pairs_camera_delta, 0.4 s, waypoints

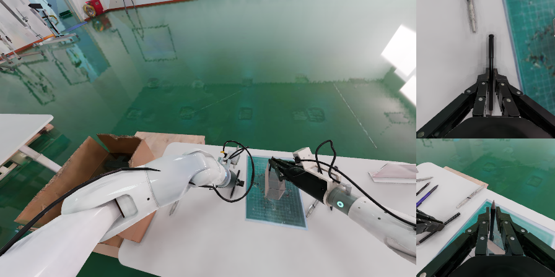R 265 94 653, -35 -27 90, 90 -35 24, 11. L 124 200 726, 36 32 88, 90 15 -42, 8. Camera 707, -12 -65 -75

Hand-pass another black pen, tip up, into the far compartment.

R: position x=+4 y=+2 z=-23 rotation rx=+1.3 ry=-1.3 rz=-0.9 grip=+20 | L: position x=-2 y=-12 z=-13 grip=-8
